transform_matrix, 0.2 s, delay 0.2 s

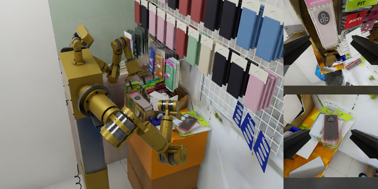R 535 -121 145, 60 37 -71, 53 -85 -1, 90. L 398 291 177, 22 -16 -96, 97 -7 23, 90. Camera -265 -1390 1348, 31 76 -56, 93 -38 0
right matrix: 0.605 0.525 0.599 0.535 0.369 -0.851 0.374 -0.121 0.706 -0.006 -0.708 0.145; gripper: 0.090
left matrix: 0.109 0.970 0.216 0.398 0.984 -0.074 -0.161 0.291 -0.140 0.230 -0.963 0.177; gripper: 0.090

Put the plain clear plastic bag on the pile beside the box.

done
